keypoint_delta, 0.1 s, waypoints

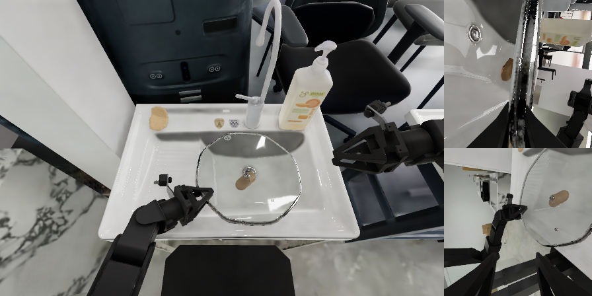R 240 359 190, -91 42 1, 42 90 9, 45. L -37 525 168, 79 34 51, 24 -94 25, 13. Base. Camera 568, 0 86 51, 100 0 0

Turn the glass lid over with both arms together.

R499506501496486499494497493 L473470517509503479517479486 B500500500
